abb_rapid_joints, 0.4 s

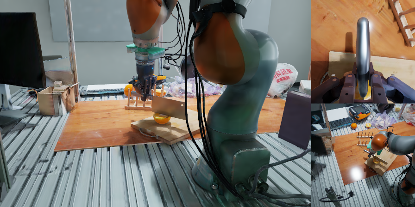R joints 17 17 10 -114 -14 40 -4, 449 176 117, 21 -1 -98, 65 -75 15, 21. Camera -584 314 407, 94 -17 -29, -18 -98 0
MoveAbsJ [16.9,16.8,9.8,-114.0,-14.0,39.7,-4.0], vmax, fine, tool0;
g_MoveTo 20.9;

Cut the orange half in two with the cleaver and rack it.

MoveAbsJ [17.0,17.2,9.8,-114.4,-14.3,39.0,-3.7], vmax, fine, tool0;
g_MoveTo 0.0;
